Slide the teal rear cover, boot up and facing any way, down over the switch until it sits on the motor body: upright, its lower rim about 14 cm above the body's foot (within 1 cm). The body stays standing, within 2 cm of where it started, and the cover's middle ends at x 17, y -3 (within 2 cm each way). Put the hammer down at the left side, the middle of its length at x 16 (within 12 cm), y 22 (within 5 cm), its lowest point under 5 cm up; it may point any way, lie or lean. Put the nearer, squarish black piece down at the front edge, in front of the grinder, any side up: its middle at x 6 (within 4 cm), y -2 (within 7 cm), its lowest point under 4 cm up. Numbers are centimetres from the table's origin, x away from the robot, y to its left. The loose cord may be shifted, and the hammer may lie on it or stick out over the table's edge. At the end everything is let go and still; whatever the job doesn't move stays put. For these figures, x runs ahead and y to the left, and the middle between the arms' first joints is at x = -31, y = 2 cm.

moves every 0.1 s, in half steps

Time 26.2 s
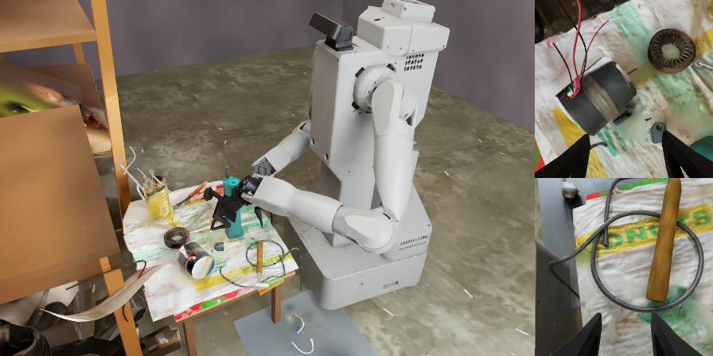C534 R500780573512576437402501482038e556744696 L452753545437577507509498600058e579712486

R491498578502494501500e508480560 L497494490
R494498576502492501500e507480558 L488484487498496506500
R493500574502492501500 L507530517
R487500576502492501500 L522570538e495500502
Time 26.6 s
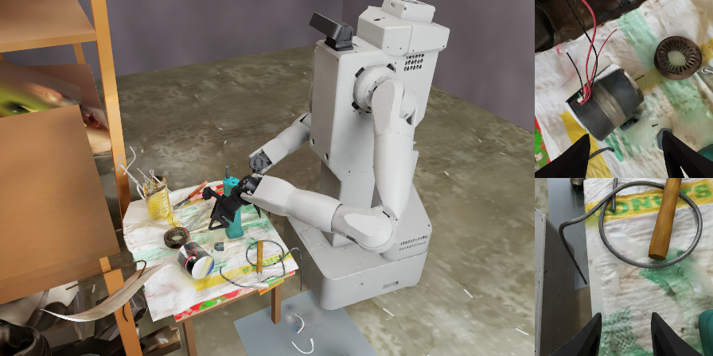C534 R498779587515576437403501477038e556740707 L450753544434575504507501600058e578710485

R484498575502492501500 L522578538e497506508
R481498576502492501500 L514566533
R482498574500490500500 L504554529
R480500574502492501500 L513564534
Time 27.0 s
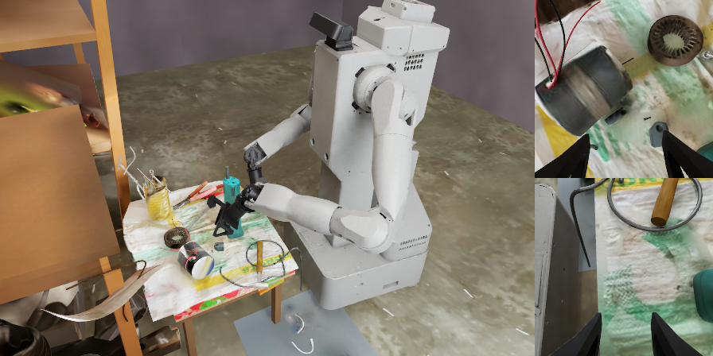C534 R494778602519576438404500472038e555734717 L452765549434575503507501600058e578714488

R475500574502492501500 L522574540
R476500572502492501500 L521574542
R476500568502494501500 L515564535
R484502545 L510542525
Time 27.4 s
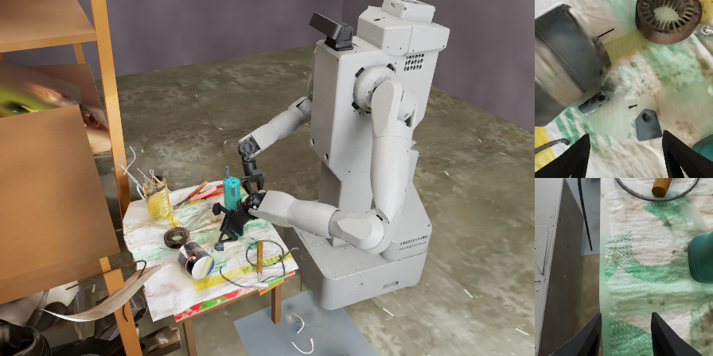C534 R489777614520576439405500468038e553729725 L456778556435576504507501600058e578718492

R489502536503496499500 L510534520e504518518
R490500533500494500500 L507532517e506518519
R488500534 L512538521
R486502533 L513534522
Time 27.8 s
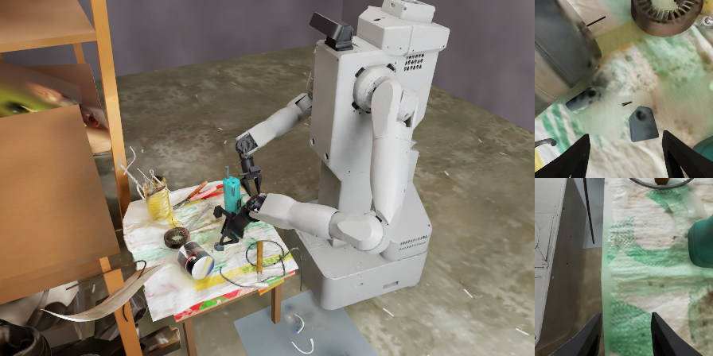C534 R487777620522576439406499465038e552727729 L456783558435576504507501600058e579721495

R491502526503498499500 L510526519
R495500519 L507520511
R492500516 L505518510
R492500516500498500500 L507518511
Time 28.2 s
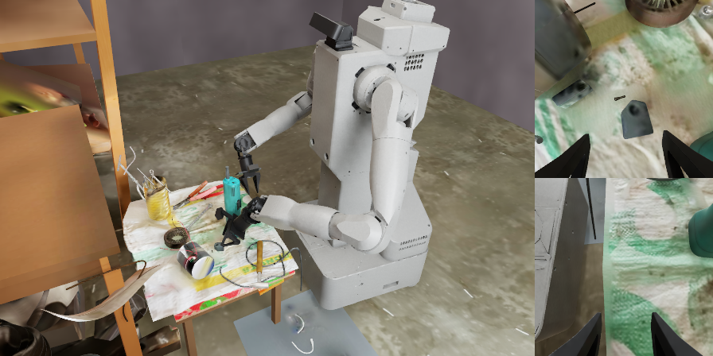C534 R486777623523576440407500464038e551725730 L457786559435576504507501600058e579723497

R493500519 L506518513
R493500519502498501500 L508518513
R496500511 L507514511
R498500506 L504508506
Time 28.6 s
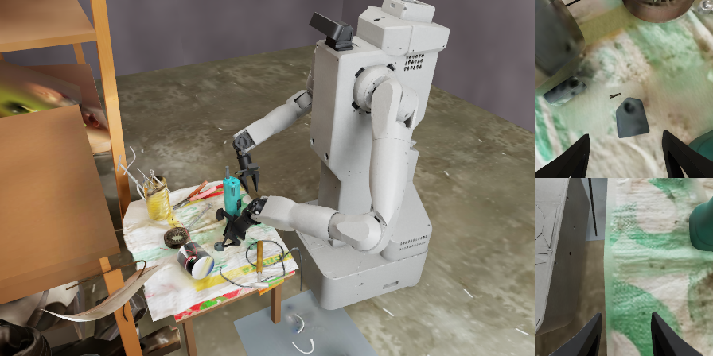C534 R485777625524577440407500463038e551724732 L457788560435576504507500600058e579723498

L503506503
L503506503
L503504503
hold
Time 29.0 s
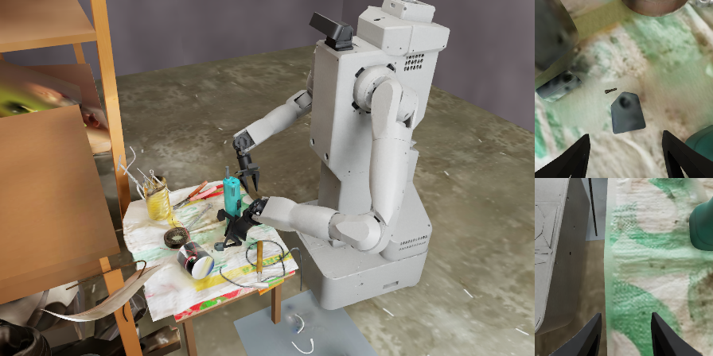C534 R485777626524577440407500463038e551724732 L458789561436576505508500600058e579723498

hold
hold
hold
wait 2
L491514501500498500500
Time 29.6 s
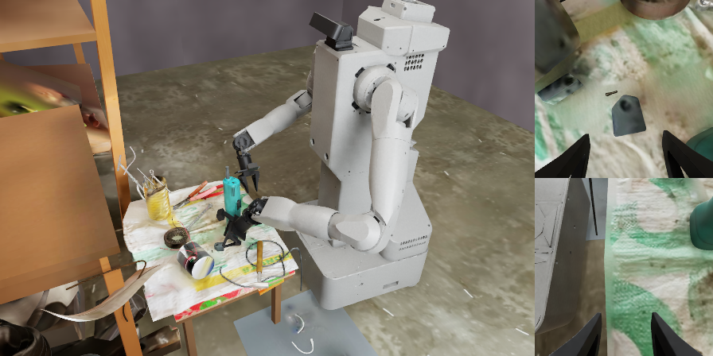C534 R485777626524577441407500463038e551724732 L458789561435576504507500600058e579723498

L482524502
L480526508501496498500
L487512512
L488508509500500500495
